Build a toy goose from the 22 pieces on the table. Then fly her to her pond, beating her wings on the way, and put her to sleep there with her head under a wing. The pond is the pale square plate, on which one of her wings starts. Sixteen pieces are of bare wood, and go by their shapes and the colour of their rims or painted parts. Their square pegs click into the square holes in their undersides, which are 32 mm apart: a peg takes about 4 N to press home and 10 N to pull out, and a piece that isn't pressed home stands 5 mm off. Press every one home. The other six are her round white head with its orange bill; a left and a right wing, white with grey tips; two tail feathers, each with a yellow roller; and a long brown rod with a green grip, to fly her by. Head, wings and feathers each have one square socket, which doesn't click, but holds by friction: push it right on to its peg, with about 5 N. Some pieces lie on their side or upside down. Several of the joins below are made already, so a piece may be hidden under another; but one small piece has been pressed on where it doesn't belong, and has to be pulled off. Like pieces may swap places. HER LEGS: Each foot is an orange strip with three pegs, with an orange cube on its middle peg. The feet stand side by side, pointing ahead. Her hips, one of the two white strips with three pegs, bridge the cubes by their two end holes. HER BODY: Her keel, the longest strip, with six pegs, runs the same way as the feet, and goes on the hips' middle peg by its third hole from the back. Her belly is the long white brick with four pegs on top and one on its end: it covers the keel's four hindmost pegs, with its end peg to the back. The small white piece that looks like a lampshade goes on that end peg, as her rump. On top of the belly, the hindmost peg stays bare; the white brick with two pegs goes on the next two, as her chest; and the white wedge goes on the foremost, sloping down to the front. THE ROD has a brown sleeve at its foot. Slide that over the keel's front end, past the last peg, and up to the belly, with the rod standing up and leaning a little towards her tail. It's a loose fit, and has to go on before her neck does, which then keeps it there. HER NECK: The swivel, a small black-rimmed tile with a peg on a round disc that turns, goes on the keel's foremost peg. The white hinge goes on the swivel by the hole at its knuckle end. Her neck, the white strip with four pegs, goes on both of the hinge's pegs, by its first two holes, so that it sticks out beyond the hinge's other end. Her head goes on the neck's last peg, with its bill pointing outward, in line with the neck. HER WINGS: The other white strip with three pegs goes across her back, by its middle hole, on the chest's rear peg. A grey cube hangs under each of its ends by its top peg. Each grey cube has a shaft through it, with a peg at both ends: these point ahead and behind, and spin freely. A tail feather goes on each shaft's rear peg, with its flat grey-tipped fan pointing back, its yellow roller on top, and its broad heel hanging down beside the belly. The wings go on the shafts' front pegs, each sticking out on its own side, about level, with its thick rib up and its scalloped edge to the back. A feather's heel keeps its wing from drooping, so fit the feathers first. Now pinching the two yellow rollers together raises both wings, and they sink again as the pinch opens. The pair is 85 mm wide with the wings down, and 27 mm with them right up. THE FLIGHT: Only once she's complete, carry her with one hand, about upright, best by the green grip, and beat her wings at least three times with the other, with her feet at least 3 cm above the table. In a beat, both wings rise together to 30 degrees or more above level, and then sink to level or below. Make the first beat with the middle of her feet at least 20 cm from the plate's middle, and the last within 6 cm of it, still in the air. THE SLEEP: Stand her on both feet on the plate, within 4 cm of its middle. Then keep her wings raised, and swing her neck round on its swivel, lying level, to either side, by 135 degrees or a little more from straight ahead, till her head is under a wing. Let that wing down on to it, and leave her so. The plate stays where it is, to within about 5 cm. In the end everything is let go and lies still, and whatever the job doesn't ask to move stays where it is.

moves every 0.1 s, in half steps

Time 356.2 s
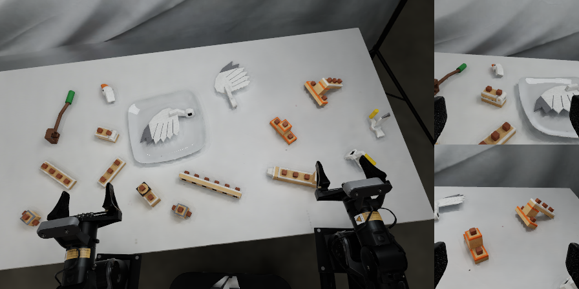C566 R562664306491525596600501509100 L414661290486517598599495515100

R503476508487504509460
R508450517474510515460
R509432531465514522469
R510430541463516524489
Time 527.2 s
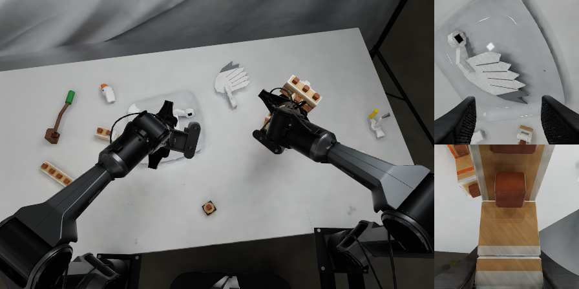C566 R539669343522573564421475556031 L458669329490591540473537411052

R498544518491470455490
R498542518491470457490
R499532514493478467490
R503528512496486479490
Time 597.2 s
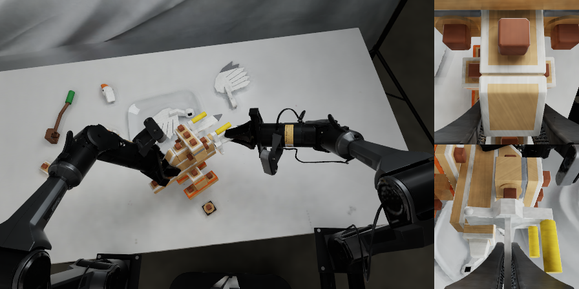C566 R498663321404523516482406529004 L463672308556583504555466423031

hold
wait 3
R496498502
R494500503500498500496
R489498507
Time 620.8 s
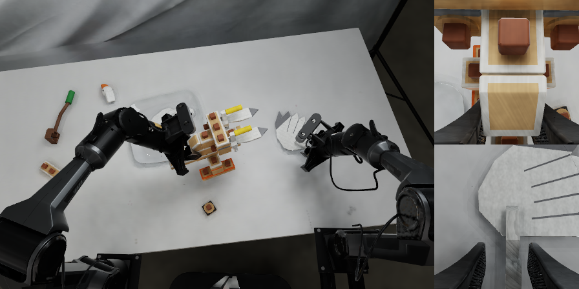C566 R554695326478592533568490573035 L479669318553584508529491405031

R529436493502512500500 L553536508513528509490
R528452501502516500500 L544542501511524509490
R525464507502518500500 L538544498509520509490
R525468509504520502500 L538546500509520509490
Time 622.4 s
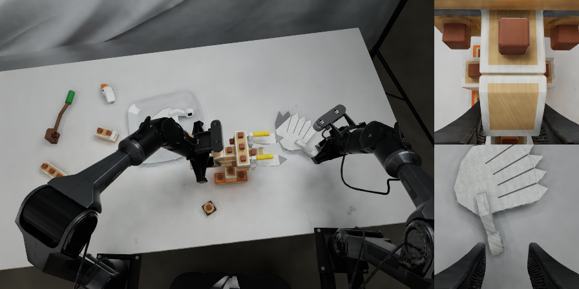C566 R561686326484592536584493554035 L490685318548588505508501400031

R509482509 L501510494
R507484509 L501510494
R505486507 L501510494
R504492502 L500506496
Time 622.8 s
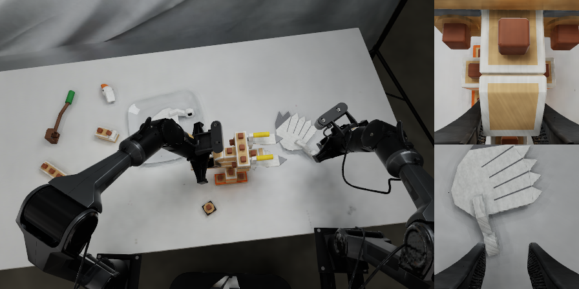C566 R562684327485591538584492553035 L490686317548588505508501400031

R502496502 L500504496
L500502496
hold
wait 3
R496502500497514506515 L500502498498500500526
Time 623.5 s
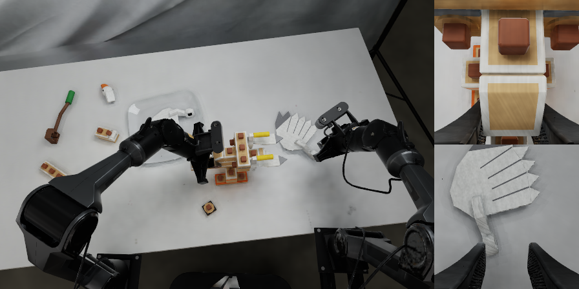C566 R562684327485591538585492552038 L490686317548587505508501400033

R494504499493528511515 L500502498498500500526
R492504499490536515508 L484476498498500500521
R492504499490538517500 L466450502500500502500
R494504499493528513500 L463446504
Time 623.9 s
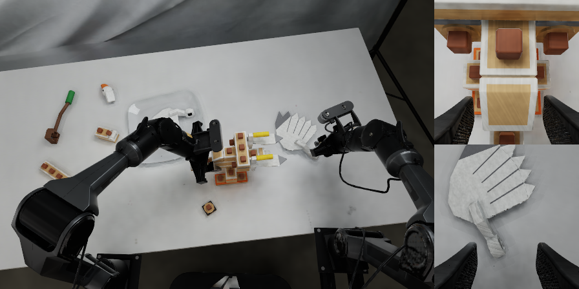C566 R562683328485592537594501535049 L489682317549587505509501400055

R494504499493526511500 L459442504500496502500
R494506499493524511500 L460446502496494502500
R494506499491524511500 L460450500494492501500
R494506499493518507500 L464458500496494502500
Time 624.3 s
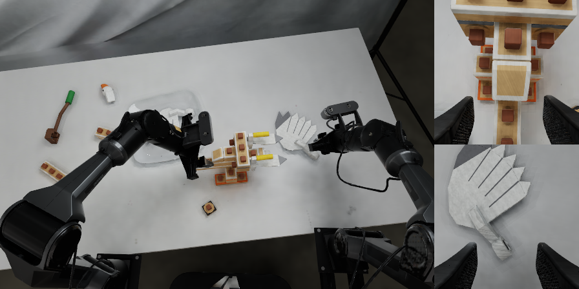C566 R562683328485592537597507521049 L485673317550587505513499401055

R494506497491524511500 L474472503488484499500
R492508497489532513500 L479480504478474496500
R492508497488540517500 L485486506473466493500
R492510499486542519500 L489488507471464491500
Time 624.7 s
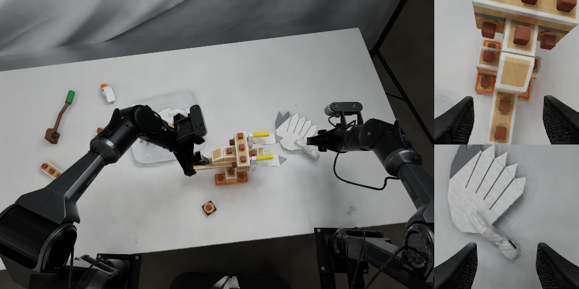C566 R561683329485592535599515502049 L482670317552586504526489404055

R492510499486542519500 L491490507469462491500
R492510499486542519500 L491492507469462491500
R490510497486544519500 L491496505467462490500
R490510497488544519500 L491498505467464492500
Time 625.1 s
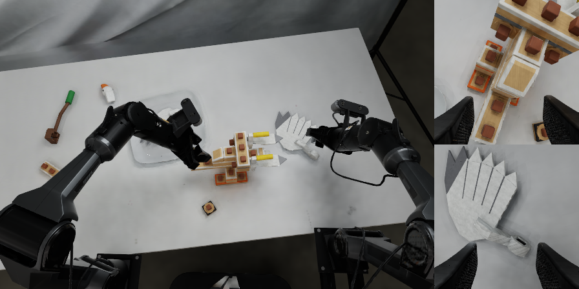C566 R561683330484593533594524477049 L482669318556583503544473415055

R490508497488544519500 L490502503465464492500
R490510499486542519500 L490504503463464492500
R490510497486542519500 L490506501463464492500
R490510497486542519500 L490508501463464492500
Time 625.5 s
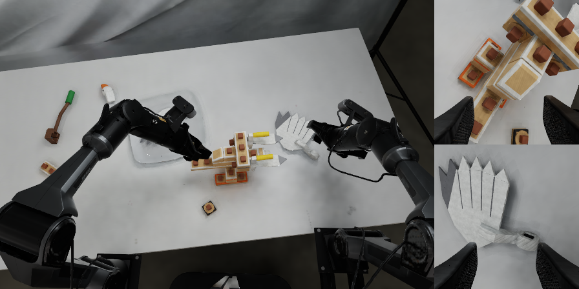C566 R561684330483593532582531453049 L481669319560580500558457431055

R490508497486544519500 L488510499463466492500
R490510499486544519500 L488512497460466494500
R490510499486544519500 L487516493458466494500
R490510497486544519500 L487516491458466494500
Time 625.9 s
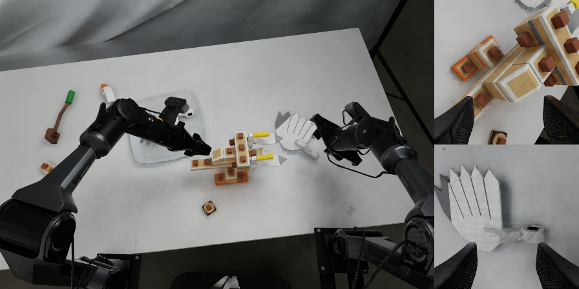C566 R561684330482594531565535432049 L480669319564577498568443453055

R490508497488542519500 L487518491458466494500
R490508497488542521500 L487518491458468494500
R488510497486544521500 L487516493458468494500
R488510497486544521500 L487516493459468492500
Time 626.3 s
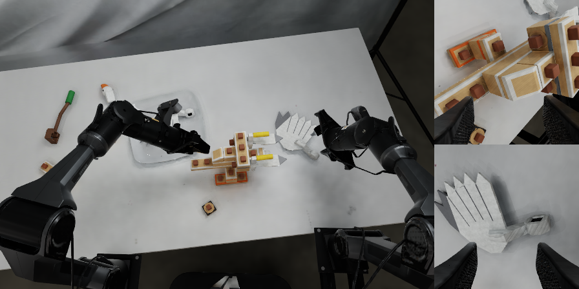C566 R561684330480593530543536417049 L479671318567574496572433479055

R490510497488530515500 L489512493470478495500
R492508497493516507500 L491512493480490498500
R494508497496504504500 L493510493490498499500
R494508497 L493508493492500499500
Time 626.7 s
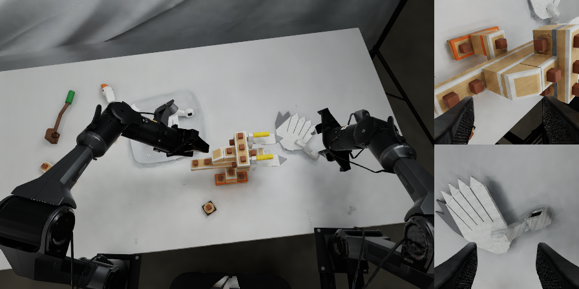C566 R561685330479593530532535412049 L478671317569572496571431489055

R494508497 L492508495494500499500
R494508497 L492508495494502501500
R496506498 L494508495
R496504498 L496506496
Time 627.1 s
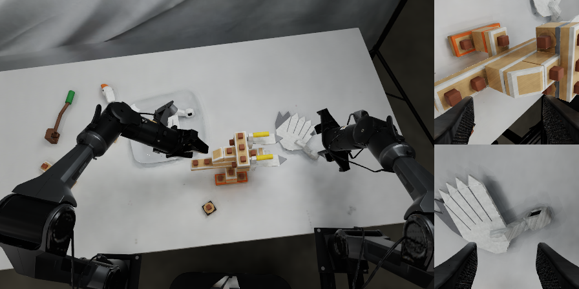C566 R560685330479593529532535412049 L478672317569572494571430491055

hold
hold
R498504498495514506500 L496502500490490499500
R498504498493528511500 L496504500478478496500
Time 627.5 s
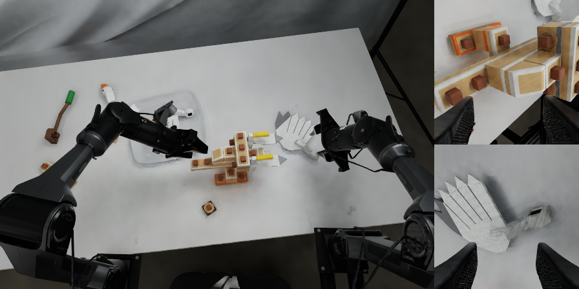C566 R560686330478593529530534411049 L477672317570572493571430494055

R496504498488542517500 L494506497468470495500
R496504498488546519500 L496506498465466492500
R496506498488548519500 L498504498465466490500
R496504498488548519500 L498502498465466490500
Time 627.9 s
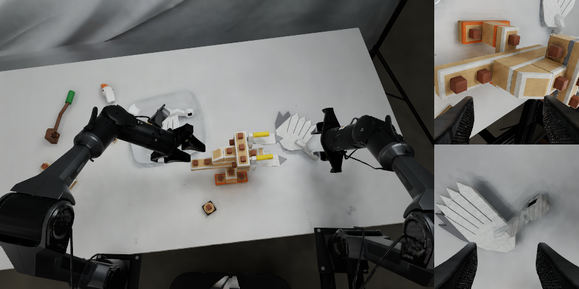C566 R560686330476593528504530405049 L476673316573568493568429520055

R496506498488548517500 L498502498465466490500
R496506498488546517500 L498502498463466490500
R496506498488548519500 L498504500463466490500
R496506498488548519500 L498504500463466490500
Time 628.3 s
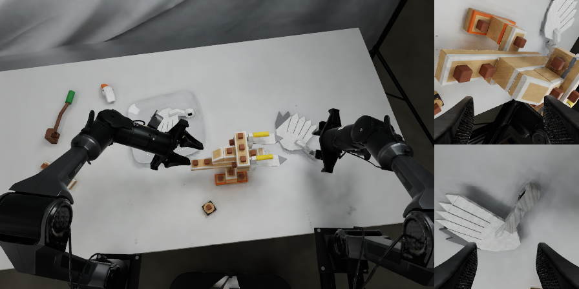C566 R560687329474593528478523405049 L475674316577564495559433546055

R498506500490548519500 L498504500463468492500
R498506500490548517500 L498506498463468492500
R498504500490548517500 L498508498463468492500
R498504500488548517500 L498508498463466490500
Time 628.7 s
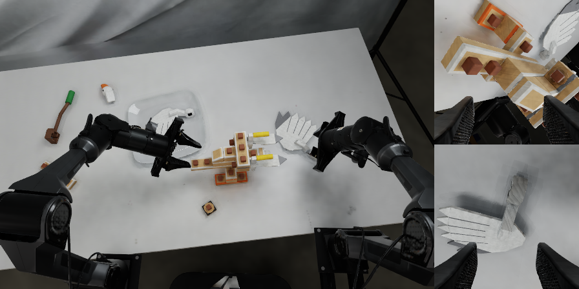C566 R559687329473592529453514413049 L474676315580560496546443568055

R498506500488548517500 L496510500463466490500
R498508502490546517500 L496510502463466492500
R498508502493532511500 L496512502463468492500
R500506500497518506500 L496514502463468492500
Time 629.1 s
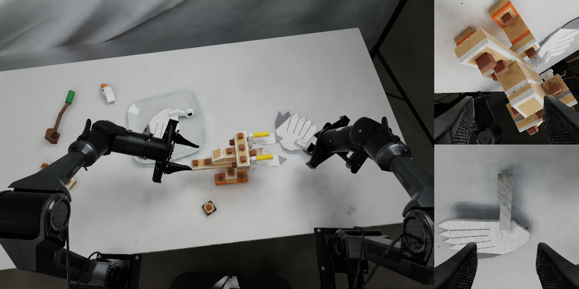C566 R559688328472591530436505424049 L474677314583556498531457585055

R502504500500508502500 L496514502463468492500
L494514501460468494500
L494516501460468494500
L494518501460468494500
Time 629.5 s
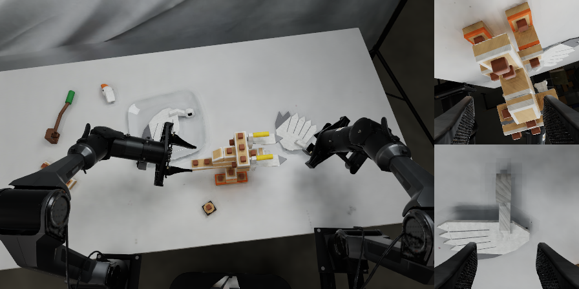C566 R559689328472591530434505425049 L473679313585552500515476596055

L494518501460468494500
L494518503462466494500
L500516504470474495500
L506516503480482498500
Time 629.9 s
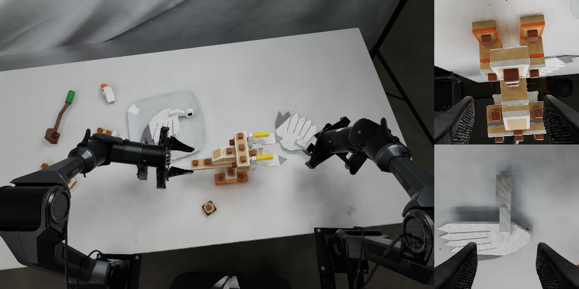C566 R559689328472591530434505425049 L473681313587550503500494600055

L510516503486486499500
L512518503488488499500
L512516501490490499500
L510512501494494499500
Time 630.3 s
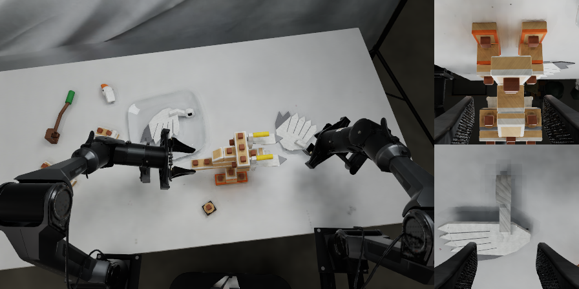C566 R559689328472591530434505425049 L474683313587549505494500600055

L506508501
L504506500
L504504500
L504504498
L504504500
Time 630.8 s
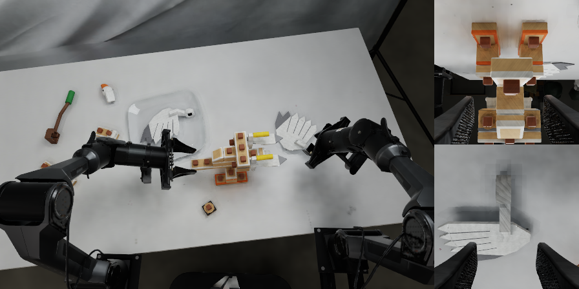C566 R559689328472591530434505425049 L474683313587549505494500600055

L502504500
hold
hold
hold
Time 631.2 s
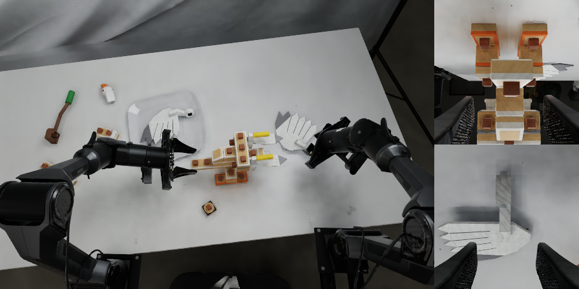C566 R559689328472591530434505425049 L474684313587549506493501600055

hold
R495514508502500500486 L512512503
R493530513502500500486 L523524507504500500500
R492540517502498500492 L531528509
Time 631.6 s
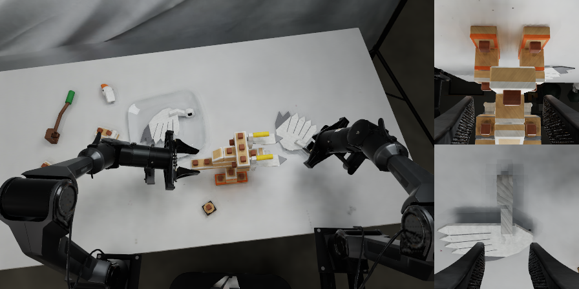C566 R559691330472591532433505426036 L477686314587549506493501600055

R490538515 L531524509
R491532513 L527518509
R493522507 L517510506
R495520506 L515506506
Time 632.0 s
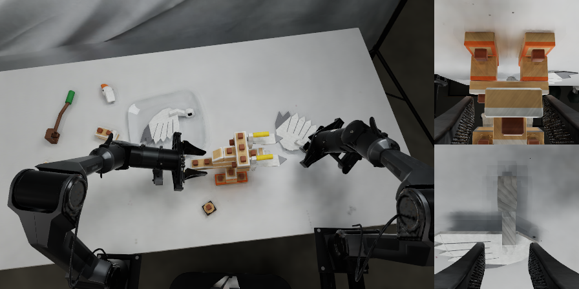C566 R558696332472590532433505426036 L481690314587549506492501600055

R496518504 L513504507
R496520504 L515504506
R496520504 L515504508
R496520504 L515504508
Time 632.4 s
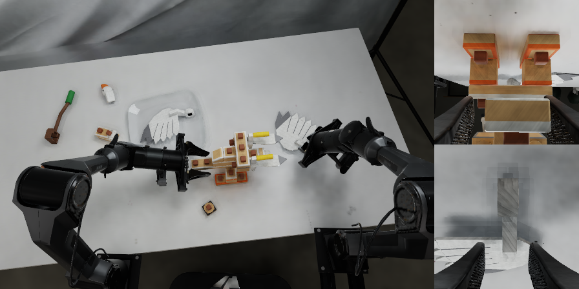C566 R557698332472590532433505426036 L483691314587550506492502600055

R496518502 L513504509
R496512502 L509500509
R498508500 L505496509
R498506500 L503494510506502501500
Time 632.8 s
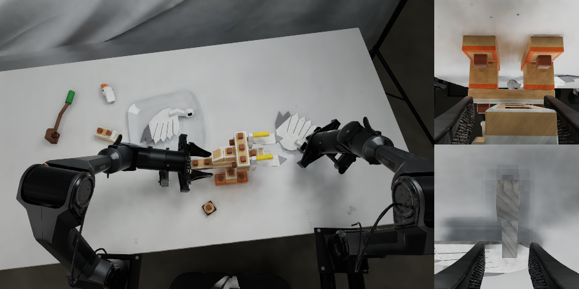C566 R557699333472590532433505426036 L484692314587550506492502600055

R498506498 L503494510506502501500
R498506498 L503492510
R498504498 L501492508506502499500
R500502498500500498464 L501494506504502498460
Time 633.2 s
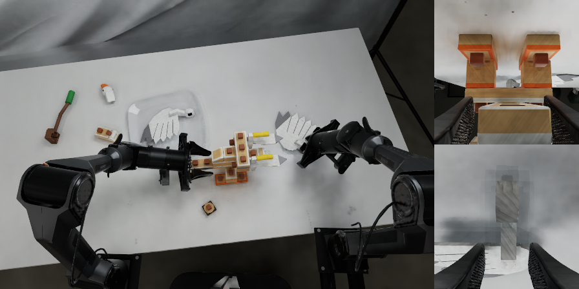C566 R557700333472591532434506425029 L485692314587550506493500600049

R500502500500500498464 L500496504502502500460
R500500500500500498478 L500496502502502500460
R500500500500502500489 L500498500500500500470
R500500500500500500489 L500498500500500500470
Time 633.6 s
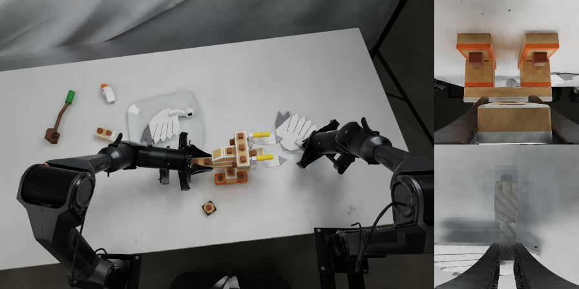C566 R557700333472591532434506425011 L485692315586550506493500600031

R502500500500500500489 L500498500500500500470
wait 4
R500480502
R500458504
R497430506502496500490
R495408508506492499490
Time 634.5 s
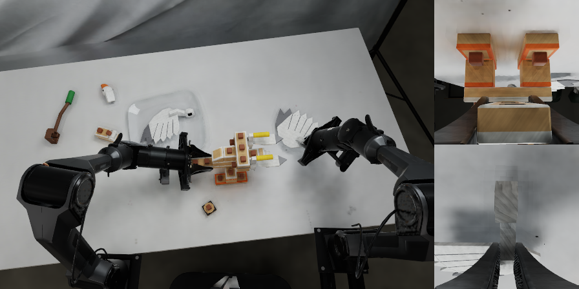C566 R557694333472591532434506425011 L485692315586550506493500600031

R490418515511478493490
R486436523513466487490
R481450528518458484490
R479454530520454482490
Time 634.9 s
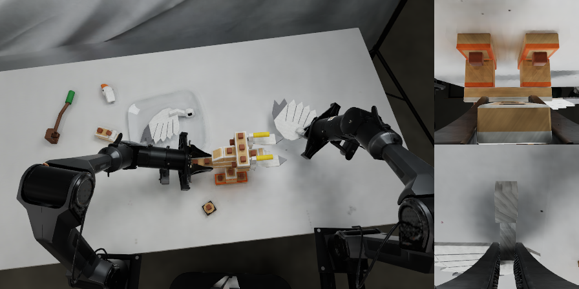C566 R554685337472590534447515416011 L485692315586550506493500600031

R479456530520454482490
R479456530520454482490
R477458528520454482490
R477458528520454482490
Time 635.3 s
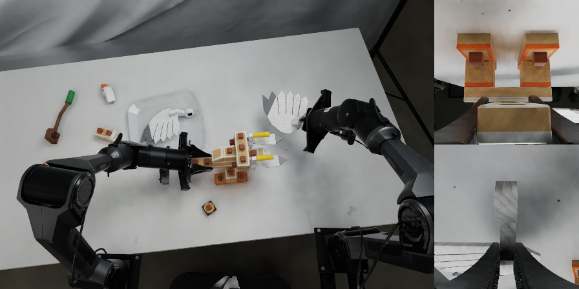C566 R551679342472589537470528409011 L485692315586550506493500600031

R477460528520454480490
R477460528520454480490
R477460528520456480490
R475458527520456480490
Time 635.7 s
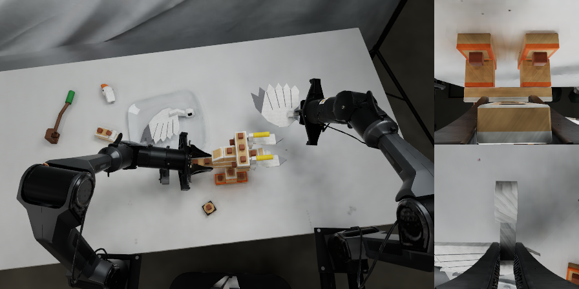C566 R547673347472587540495540409011 L485692315586550506493500600031

R475458525520456480490
R473456523520456478490
R473456523520456478490
R473456523522456478490
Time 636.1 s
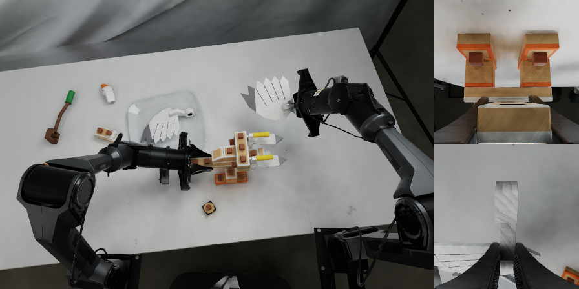C566 R542667351472586543520549415011 L485692315586550506493500600031

R476456522522456478490
R474454521522456478490
R474454521523458476490
R474452519523458476490
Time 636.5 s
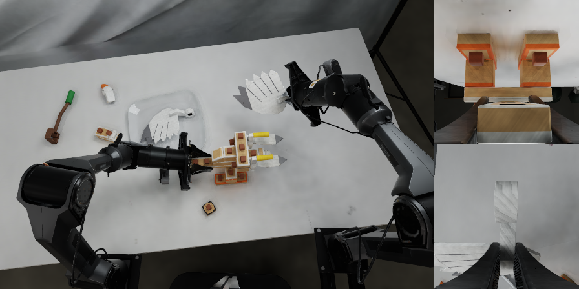C566 R537661354471584546544554428011 L485692315586550506493500600031

R474452519523458476490
R474452517525458476490
R472452517525458476490
R472452515525458475490
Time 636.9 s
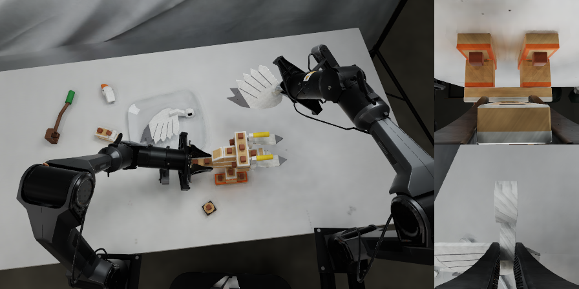C566 R532654357470582549564555447011 L485692315586550506493500600031

R472454515523460474490
R472454513523460474490
R473456511523460474490
R473456509525460475490
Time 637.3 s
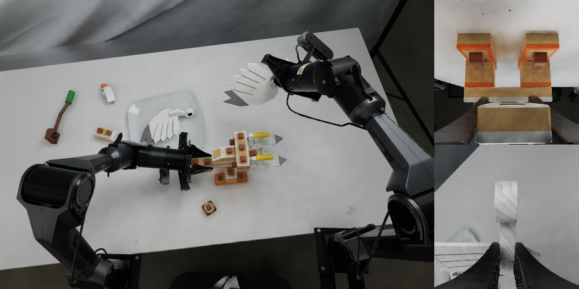C566 R527649358470580552580551469012 L485692315586550506493500600031

R473456507525460473490
R473456507523460472490
R473458505523460472490
R474460503523460472490
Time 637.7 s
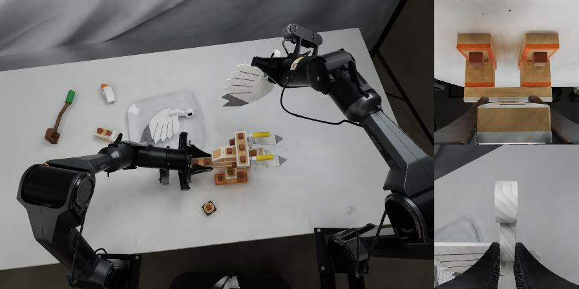C566 R522644358469578555591541493012 L485692315586550506493500600031

R474464503523460472490
R474464501523462470490
R476464501523462470490
R476466499523462470490
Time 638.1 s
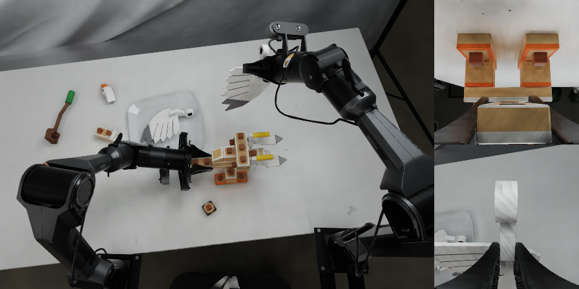C566 R517640358469577556595527516012 L485692315586550506493500600031

R476468499523462470490
R476468497521462470490
R478472498519466474490
R482474498516470478490
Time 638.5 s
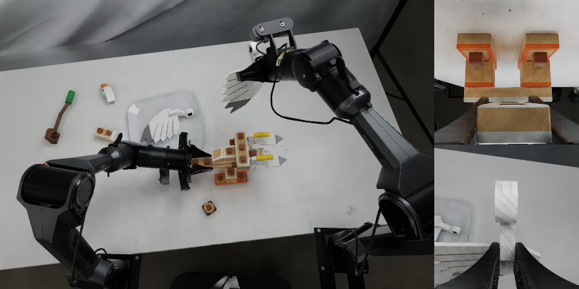C566 R513638357469576557593510536012 L485692315586550506493500600031

R484476496516472480490
R490480499512482485490
R494482499509490491490
R498484500506496497490
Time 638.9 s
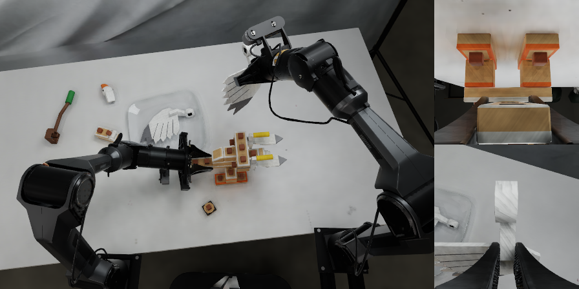C566 R512637356469575558589502545012 L485692315586550506493500600031

R498486500
R498486502
R498486502
R500486502
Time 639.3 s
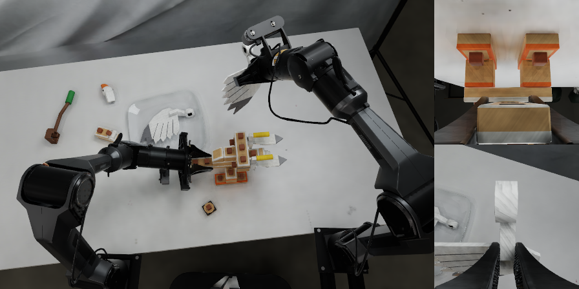C566 R512637356469575558589501545012 L485692315586550506493500600031

R500490500
R500492500
R500494500
R500494500
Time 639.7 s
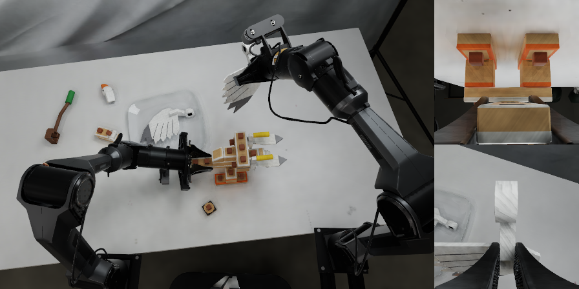C566 R511636356469575559589501546012 L485692315586550506493500600031

R500496498
hold
R492494497505488490490
R487492495510476481490
R481492492515468473490
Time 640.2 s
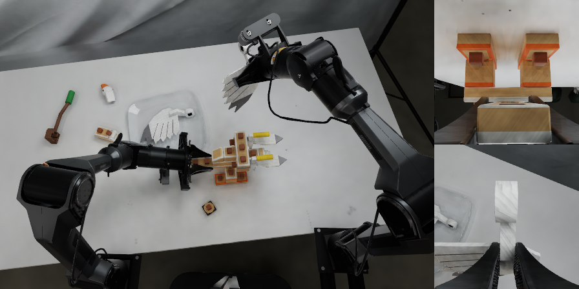C566 R510635356468574560585494553012 L485692315586550506493500600031

R479498492515466469490
R479502492513466469490
R481504492514466467490
R481510492512466467490
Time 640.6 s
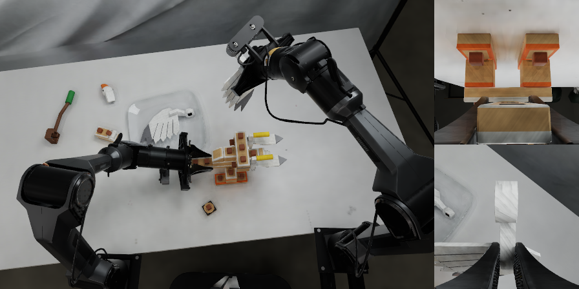C566 R507633353468573560570476567012 L485692315586550506493500600031

R481514492512466467490
R481516492510466467490
R481516490510466467490
R481518490510466467490
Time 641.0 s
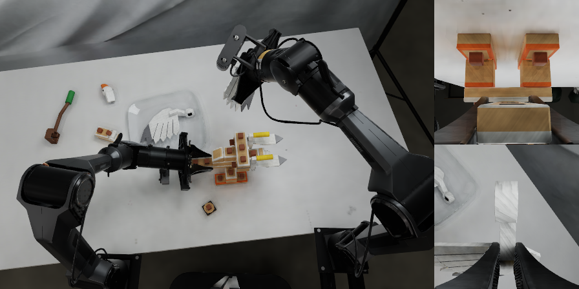C566 R504634351469574560550460576012 L485692315586550506493500600031

R481520488510466465490
R483522488510466465490
R485524488510466465490
R485526488508466467490
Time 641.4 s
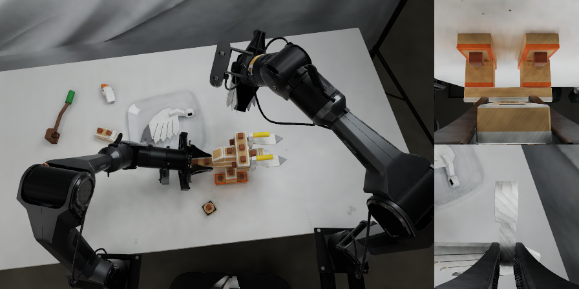C566 R501636348470575559526447581012 L485692315586550506493500600031

R485526488508466467490
R485530486506466464490
R487532487506466464490
R488532485506466464490
